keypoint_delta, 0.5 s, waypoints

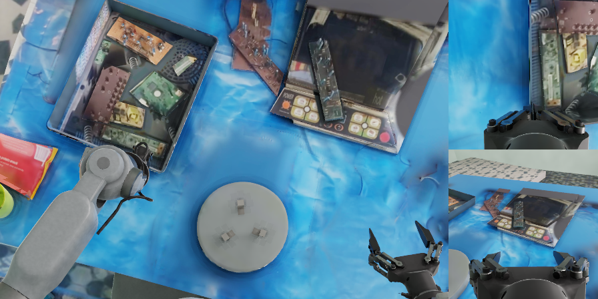R 320 1244 147, -15 58 80, 99 2 17, 89. L -169 1409 300, 9 97 24, 36 -26 89, 4. Camera 1451, 0 97 23, 100 0 0

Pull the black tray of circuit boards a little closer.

L475501462507501492506499501
